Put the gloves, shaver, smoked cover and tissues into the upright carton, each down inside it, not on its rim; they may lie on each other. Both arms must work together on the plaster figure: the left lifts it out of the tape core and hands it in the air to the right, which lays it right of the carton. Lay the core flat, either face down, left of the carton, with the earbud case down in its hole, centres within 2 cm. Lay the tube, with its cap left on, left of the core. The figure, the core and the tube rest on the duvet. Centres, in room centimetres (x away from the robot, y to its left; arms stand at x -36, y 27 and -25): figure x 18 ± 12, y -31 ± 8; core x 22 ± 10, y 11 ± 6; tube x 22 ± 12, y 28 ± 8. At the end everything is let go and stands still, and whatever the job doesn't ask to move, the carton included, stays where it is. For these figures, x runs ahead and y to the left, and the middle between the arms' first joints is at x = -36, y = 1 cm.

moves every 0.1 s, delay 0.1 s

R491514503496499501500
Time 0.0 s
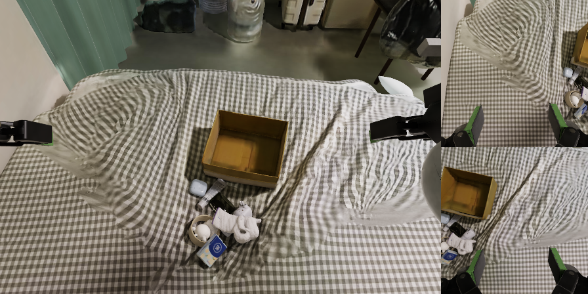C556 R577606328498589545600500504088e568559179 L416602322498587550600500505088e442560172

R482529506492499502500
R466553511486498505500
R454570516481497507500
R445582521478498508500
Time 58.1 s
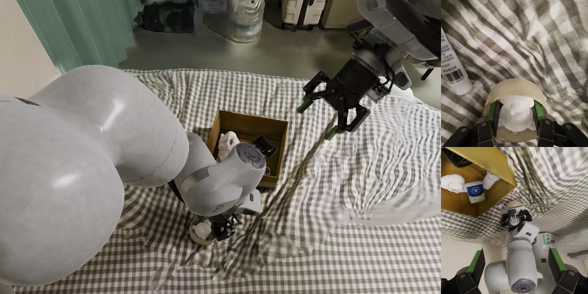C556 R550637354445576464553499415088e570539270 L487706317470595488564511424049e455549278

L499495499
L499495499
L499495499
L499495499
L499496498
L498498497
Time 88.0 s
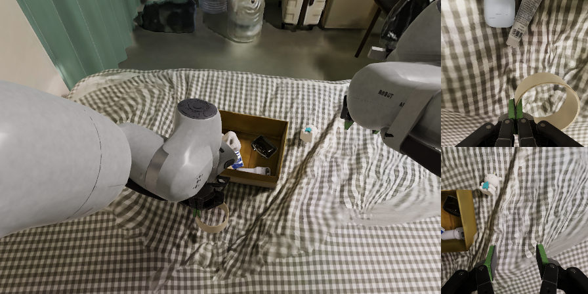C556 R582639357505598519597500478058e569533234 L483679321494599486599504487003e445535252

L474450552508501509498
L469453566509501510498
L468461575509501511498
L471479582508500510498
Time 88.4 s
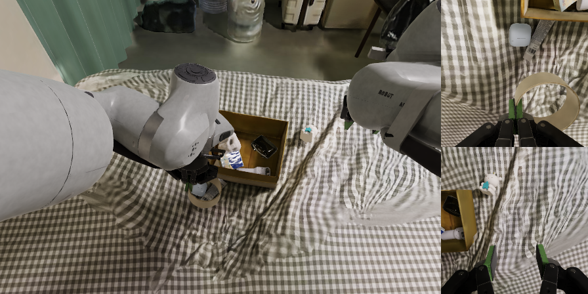C556 R582639357505598519597500478058e569533234 L476664337487599494598512485003e444535251

L474495587506500510498
L477508591505499509498
L479516595504499510498
L479519597505499510498
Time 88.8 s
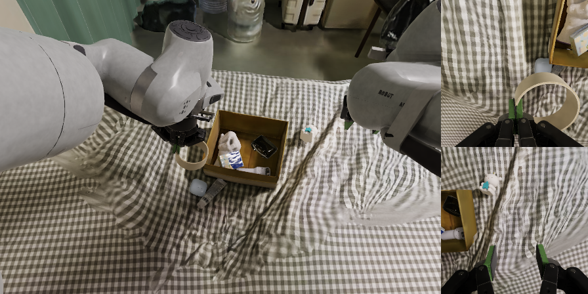C556 R582639357505598519597500478058e569533234 L468658360481598501597519484003e444538261

L480518598505498510498
L480518597506498510498
L480518597506499510498
L487533581505499509498
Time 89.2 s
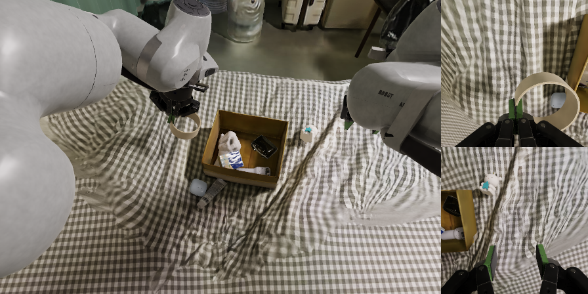C556 R582639357505598519597500478058e569533234 L462660389474596506595526486003e446548279

L494548565504499508498
L502562542503500507498
L508569527502500507498
L509561518503500506498
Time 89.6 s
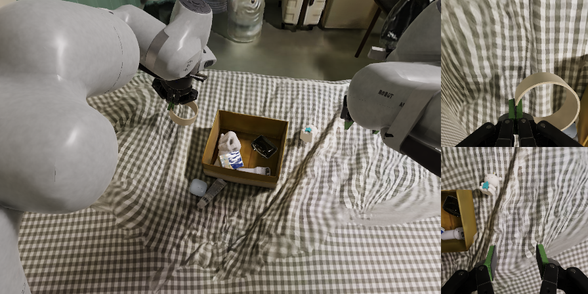C556 R582639357505598519597500478058e569533234 L462674399472596506595529486003e448558291

L507550514503500505498
L503538513504500505498
L500530512504500505498
L499528511504500505498
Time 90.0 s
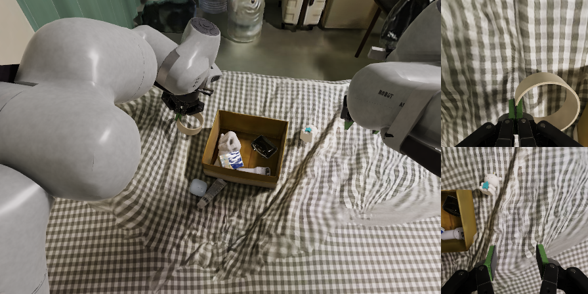C556 R582639357505598519597500478058e569533234 L464682399471596506595529486003e450563295

L500528510504500504498
L500525510504500504498
L499521510504500504498
L498516510504500505498
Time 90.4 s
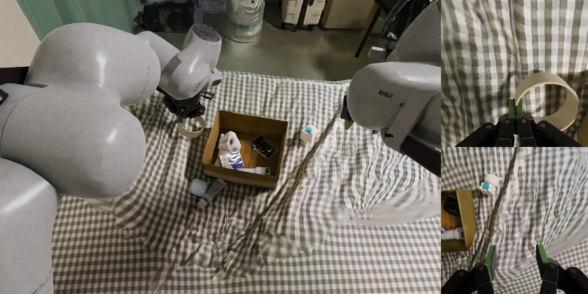C556 R582639357505598519597500478058e569533234 L465686400472596506595529486003e451565297

L497514509504500505498
L498513509504500505520
L497513508504500505520
L499513507503500504519
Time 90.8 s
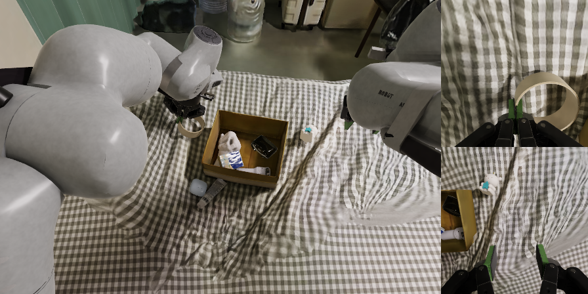C556 R582639357505598519597500478058e569533234 L464687401469595508594531486017e451566297

L500510505502500502506
L500505503
L499501502
L498497501
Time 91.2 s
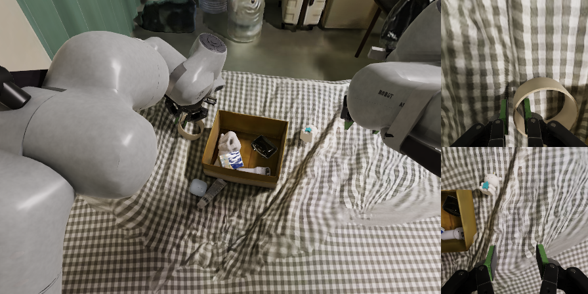C556 R582639357505598519597500478058e569533234 L464690402467594509593534487023e453568298

L498497499
L499498498
L500498497
L500498497
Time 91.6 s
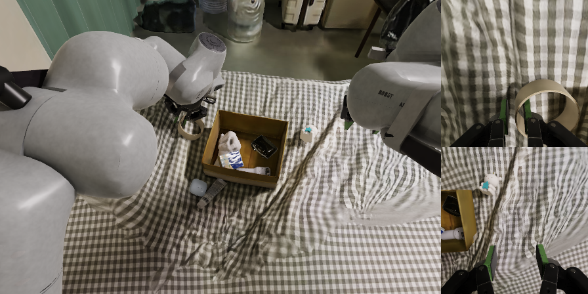C556 R582639357505598519597500478058e569533234 L464690403467594510593534487023e453568298

L500498497
L500498497
L500498497
L500498497
L500499497
L500499497
L500500497
L500500497
L500500498
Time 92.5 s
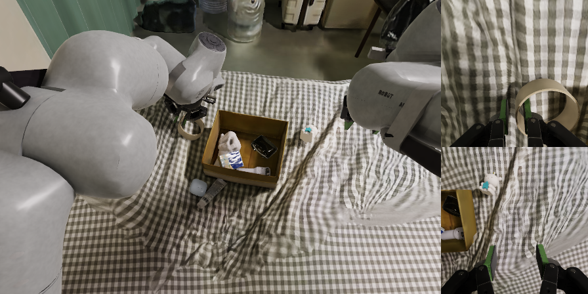C556 R582640357505598519597500478058e569533234 L464690402467594510593534487023e453568298

hold
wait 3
L502489500
L504477499
L498457499
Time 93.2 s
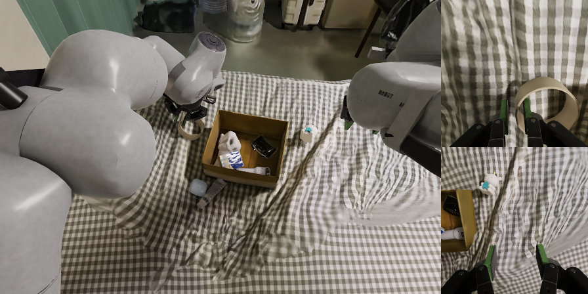C556 R582640357505598519597500478058e569533234 L465687402468594510593533488023e452565296

L490441498
L489434484498502500511
L492433469498504499511
L509458444497508499511
